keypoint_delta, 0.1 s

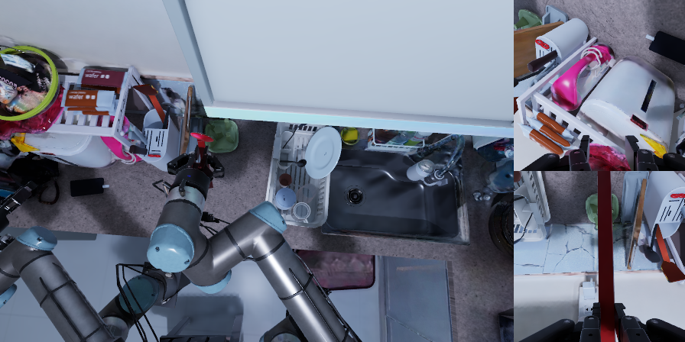R -139 695 221, 2 62 79, -100 -6 7, 18. L -680 839 152, 11 62 77, -85 46 -25, 41. Camera 1472, 0 97 24, 100 0 0

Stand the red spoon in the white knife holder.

R452474506458476519492478512 L500500500504498501496502499
